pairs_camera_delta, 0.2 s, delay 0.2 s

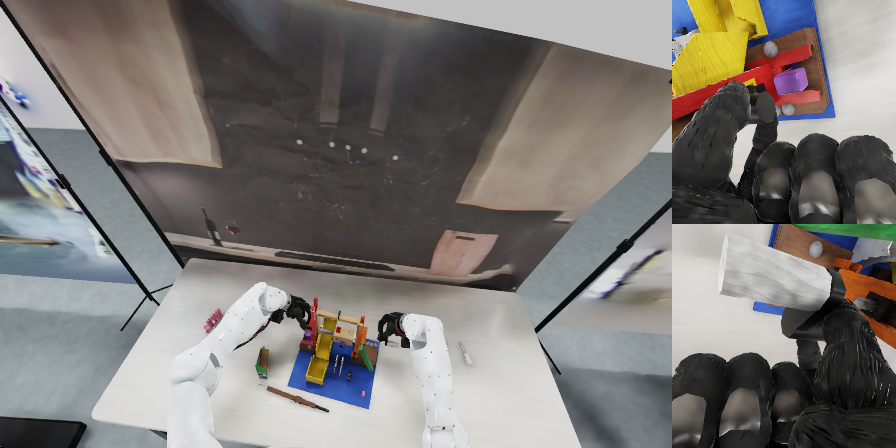R 163 416 1170, -75 61 26, -23 12 -97, 17, tips -1 -126 182, -7 -161 180, -4 -125 121, 9 -127 111, 20 -126 101. L -113 394 1220, 57 82 -2, 15 -8 99, 17, tips 6 125 184, 0 162 182, 1 125 124, 13 124 111, 23 124 101. Camera 1274, 1 -71 -71

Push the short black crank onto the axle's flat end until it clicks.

R: position x=-12 y=+14 z=+5 rotation rx=+1.4 ry=-0.5 rz=+0.5 grip=-17 thumb thumb_x=+0 thumb_y=+0 thumb_z=+0 index index_x=+0 index_y=+0 index_z=+0 little little_x=+0 little_y=+0 little_z=+0 | L: rotation rx=+0.1 ry=+0.0 rz=+0.0 grip=-17 thumb thumb_x=+0 thumb_y=+0 thumb_z=+0 middle middle_x=+0 middle_y=+0 middle_z=+0 little little_x=+0 little_y=+0 little_z=+0
